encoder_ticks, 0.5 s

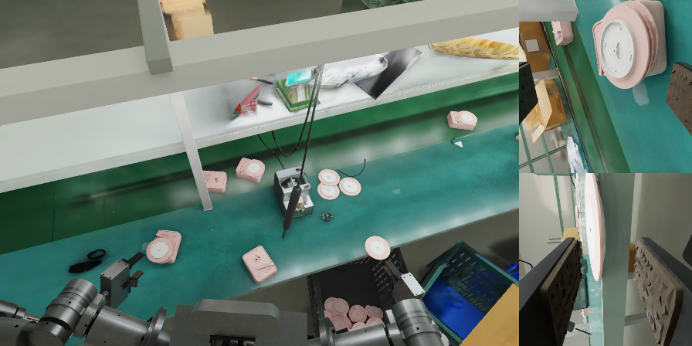R joints 77 -119 -28 -80 95 79 -19, 338 -553 10, 91 37 -21, -20 -7 -98, 30. L joints 114 22 -22 -135 81 59 -42, 243 412 143, 79 -27 -55, -52 18 -84, 77. Camera -98 -49 1263, 57 3 -82, 6 -100 0
2925,697,1733,1139,3129,2948,1836,30,3340,2296,1793,512,2966,2715,1575,77

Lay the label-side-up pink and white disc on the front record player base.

2977,702,1745,1212,3170,2962,1771,30,3340,2296,1793,512,2966,2715,1575,78
